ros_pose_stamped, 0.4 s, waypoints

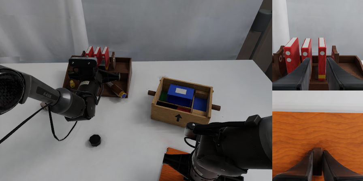R 215 -151 18, 23 -9 -97, -32 -95 1, 12. L 559 126 119, 100 -7 -2, -7 -100 0, 22. Camera 16 -10 485, 74 1 -67, 1 -100 -1
right_pose: {position: {x: 0.2147, y: -0.1505, z: 0.0181}, orientation: {x: 0.979, y: -0.163, z: 0.122, w: 0.023}}
right_gripper: {position: 0.0117}
left_pose: {position: {x: 0.5586, y: 0.1264, z: 0.1194}, orientation: {x: 0.715, y: -0.024, z: 0.699, w: 0.026}}
left_gripper: {position: 0.0220}

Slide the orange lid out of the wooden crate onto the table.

right_gripper: {position: 0.0000}
left_pose: {position: {x: 0.5601, y: 0.1250, z: 0.1242}, orientation: {x: 0.707, y: -0.024, z: 0.707, w: 0.025}}
left_gripper: {position: 0.0216}
